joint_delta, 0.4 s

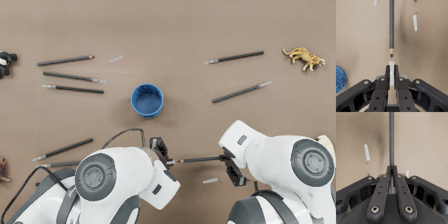R joints 8 -8 20 -139 18 136 -76, 412 -142 103, -1 19 -98, 100 7 0, 7. L joints -15 0 -31 -133 -24 145 61, 400 6 102, 1 -33 -95, -100 -8 1, 10. Camera 437 13 883, 12 -1 -99, -1 -100 1

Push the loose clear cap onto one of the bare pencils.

R498498499501492495501493 L504492499495500495505490
